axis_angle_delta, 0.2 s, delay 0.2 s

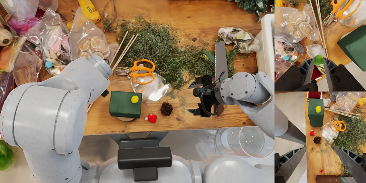R 243 -183 191, 7 49 -87, 99 -14 0, 77. L 320 180 158, 14 19 -97, -70 -68 -23, 22. Camera 100 14 1074, 20 -1 -98, -5 -100 0

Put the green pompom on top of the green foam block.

right rotation: 0.06 -0.63 -0.77 0.1; gripper: 7.7
left position: -6.0 -10.2 2.6; rotation: -0.42 0.44 -0.79 17.8; gripper: 1.9
